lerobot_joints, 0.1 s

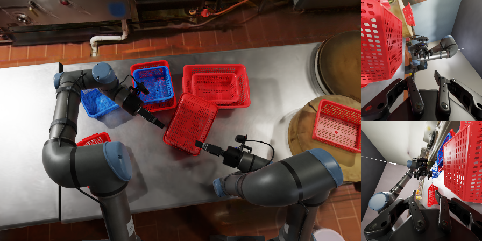R joints -72 -124 -138 77 138 72, 433 -91 219, 39 92 -5, 20 -14 -97, 56. L joints -82 -134 -68 -156 45 102, 512 53 217, -61 -79 -2, -21 14 97, 56. Camera 161 25 1255, 34 -5 -94, -2 -100 4
{"right_j1.pos": -71.8, "right_j2.pos": -123.8, "right_j3.pos": -137.5, "right_j4.pos": 77.1, "right_j5.pos": 138.3, "right_j6.pos": 72.2, "right_grip.pos": 64, "left_j1.pos": -82.0, "left_j2.pos": -134.2, "left_j3.pos": -68.1, "left_j4.pos": -155.9, "left_j5.pos": 45.3, "left_j6.pos": 102.4, "left_grip.pos": 64}

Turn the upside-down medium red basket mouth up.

{"right_j1.pos": -73.6, "right_j2.pos": -119.3, "right_j3.pos": -136.4, "right_j4.pos": 64.9, "right_j5.pos": 143.5, "right_j6.pos": 56.8, "right_grip.pos": 64, "left_j1.pos": -83.0, "left_j2.pos": -134.8, "left_j3.pos": -65.9, "left_j4.pos": -154.9, "left_j5.pos": 47.5, "left_j6.pos": 110.7, "left_grip.pos": 63}
